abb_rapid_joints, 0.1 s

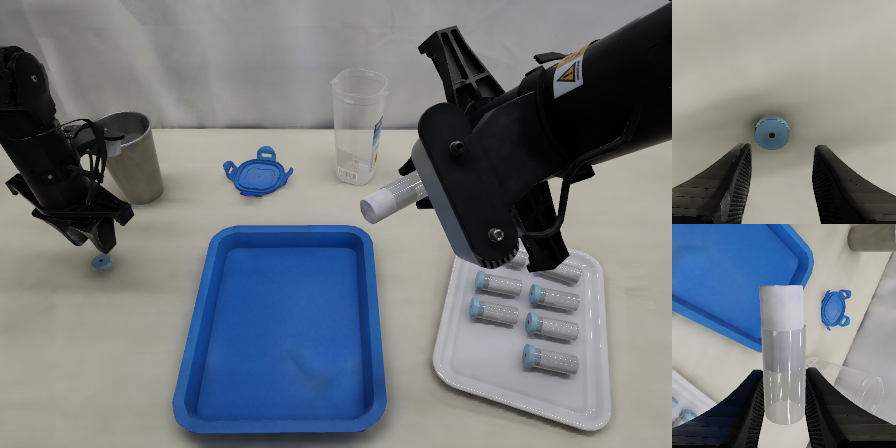R joints 31 75 -63 10 45 -101, 285 -85 271, 44 45 -78, 64 45 62, 22. L joints 2 122 -86 -3 60 22, 406 299 62, -2 -2 -100, -32 -95 2, 35. Camera 19 -16 506, 68 0 -73, 1 -100 1
T_ROB_R: MoveAbsJ [31.2,75.1,-63.5,10.3,44.9,-100.7], vmax, fine, tool0;
T_ROB_R: g_MoveTo 21.8;
T_ROB_L: MoveAbsJ [1.6,122.0,-86.5,-3.3,59.8,21.7], vmax, fine, tool0;
T_ROB_L: g_MoveTo 35.2;

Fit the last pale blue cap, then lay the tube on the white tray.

T_ROB_R: g_MoveTo 0.0;
T_ROB_L: MoveAbsJ [2.1,122.1,-86.7,-2.5,59.5,21.1], vmax, fine, tool0;
T_ROB_L: g_MoveTo 35.6;
